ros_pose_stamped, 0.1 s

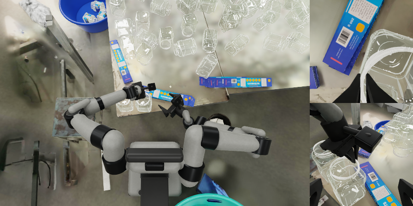R 322 -58 268, 63 73 -26, 75 -66 0, 89. L 413 83 150, 22 -21 -95, -96 -22 -18, 6. Camera -33 -3 1320, 31 0 -95, 0 -100 0
right_pose: {position: {x: 0.3223, y: -0.0583, z: 0.2679}, orientation: {x: -0.724, y: -0.328, z: -0.552, w: 0.252}}
right_gripper: {position: 0.0893}
left_pose: {position: {x: 0.4130, y: 0.0831, z: 0.1499}, orientation: {x: 0.767, y: -0.622, z: 0.154, w: 0.010}}
left_gripper: {position: 0.0061}

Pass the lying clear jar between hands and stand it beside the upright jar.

right_pose: {position: {x: 0.3238, y: -0.0594, z: 0.2680}, orientation: {x: -0.724, y: -0.324, z: -0.554, w: 0.254}}
right_gripper: {position: 0.0895}
left_pose: {position: {x: 0.4110, y: 0.0810, z: 0.1487}, orientation: {x: 0.767, y: -0.623, z: 0.154, w: 0.014}}
left_gripper: {position: 0.0000}
